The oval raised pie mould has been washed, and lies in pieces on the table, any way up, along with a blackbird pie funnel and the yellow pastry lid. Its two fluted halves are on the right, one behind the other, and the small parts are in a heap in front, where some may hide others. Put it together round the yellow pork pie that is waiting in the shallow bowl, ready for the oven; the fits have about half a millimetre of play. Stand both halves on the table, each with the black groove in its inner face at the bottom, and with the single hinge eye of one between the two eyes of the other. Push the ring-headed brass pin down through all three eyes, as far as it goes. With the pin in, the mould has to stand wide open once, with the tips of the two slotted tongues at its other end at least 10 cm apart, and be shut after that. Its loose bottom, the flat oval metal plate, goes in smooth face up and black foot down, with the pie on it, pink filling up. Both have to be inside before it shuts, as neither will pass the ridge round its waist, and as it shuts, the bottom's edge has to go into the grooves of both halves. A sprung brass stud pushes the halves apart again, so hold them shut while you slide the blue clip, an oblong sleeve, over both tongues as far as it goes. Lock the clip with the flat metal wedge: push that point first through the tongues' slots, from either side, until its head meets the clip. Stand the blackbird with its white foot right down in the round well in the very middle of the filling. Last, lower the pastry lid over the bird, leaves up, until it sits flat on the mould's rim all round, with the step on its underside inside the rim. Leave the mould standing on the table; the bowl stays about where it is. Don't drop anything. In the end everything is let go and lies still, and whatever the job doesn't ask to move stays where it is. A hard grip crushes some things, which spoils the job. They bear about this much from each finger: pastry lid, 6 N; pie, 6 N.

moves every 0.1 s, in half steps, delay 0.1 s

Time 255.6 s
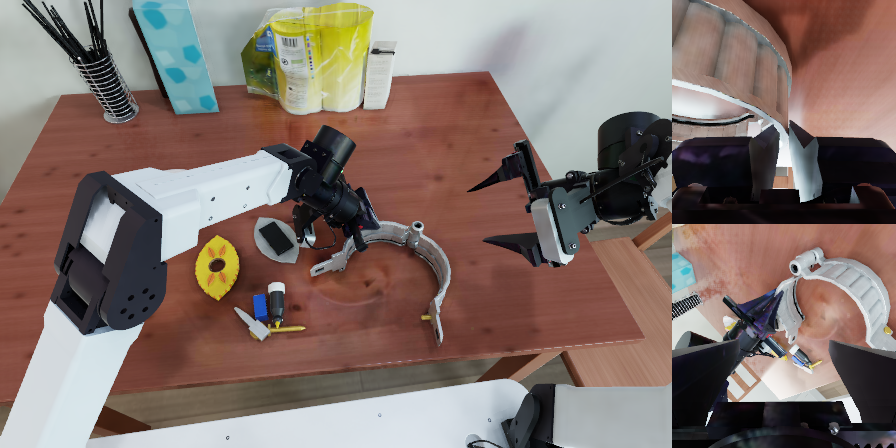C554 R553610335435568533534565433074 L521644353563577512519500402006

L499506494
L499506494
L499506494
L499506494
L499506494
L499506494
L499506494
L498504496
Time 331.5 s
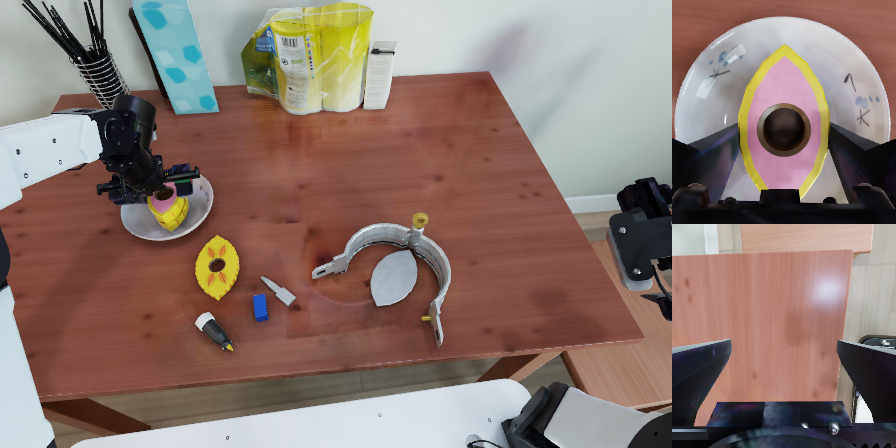C554 R602613317514595529511528405088 L418642373492594535402500480064

L496448496
L496448496
L496468496
L496488496
L496500496
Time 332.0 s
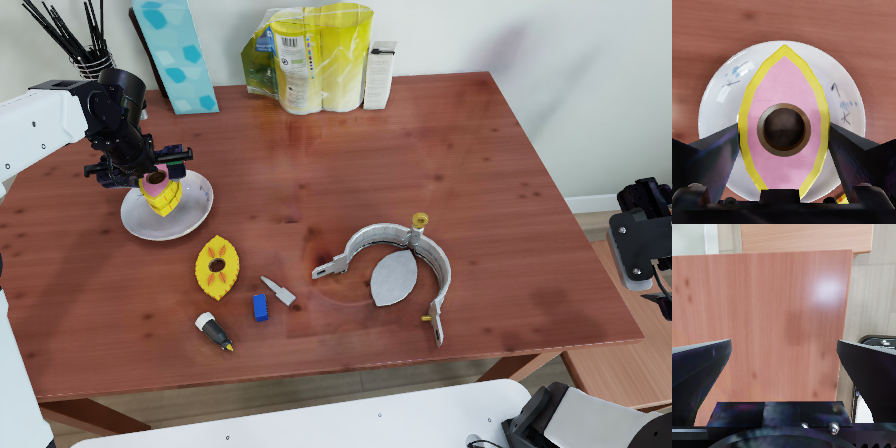C554 R602613317514595529511528405088 L418633373492593535402500480064

hold
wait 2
L525494489500506502500
L553490478502512502500
L574486472502514502500
L550490485502510500500
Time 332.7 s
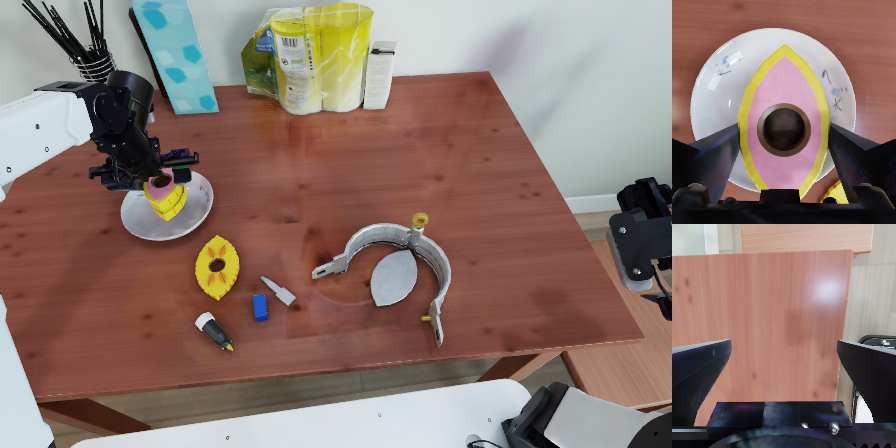C554 R602613317514595529511528405088 L426632369494594535401499486064

L544490485500508500500
L547490479500508502500
L568488471500512500500
L551492480500510500500
L546494481500508500500
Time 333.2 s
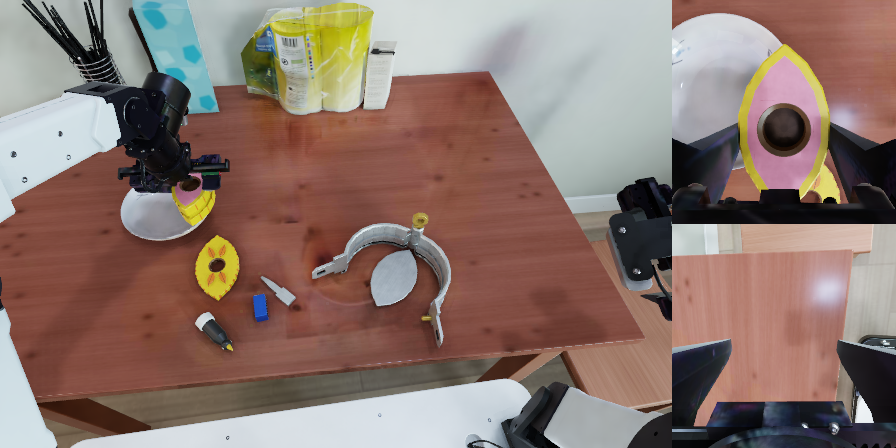C554 R602613317514595529511528405088 L439630364498593535400499495064

L549492477500508502500
L570490470500512500500
L551492480500510500500
L544494481500508500500
L549494477500508502500
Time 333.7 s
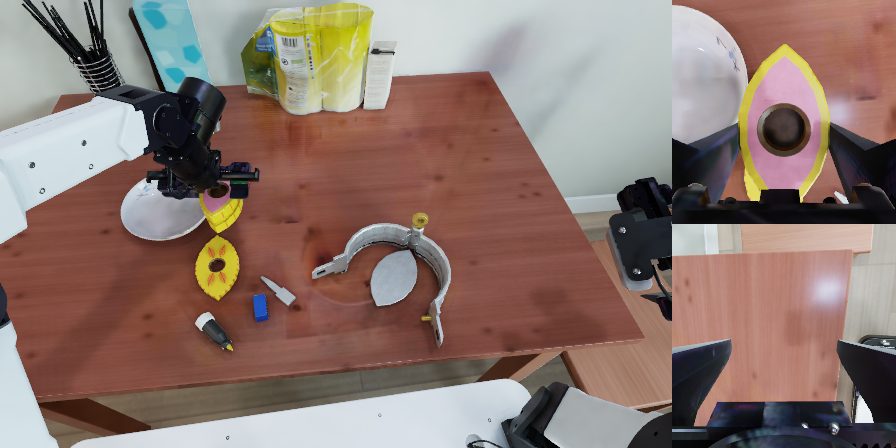C554 R602613317514595529511528405088 L450628360500594535400499503064

L570490472500514500500
L551492480500510500500
L544492483500508500500
L548494481502508502500
L569494474500512502500
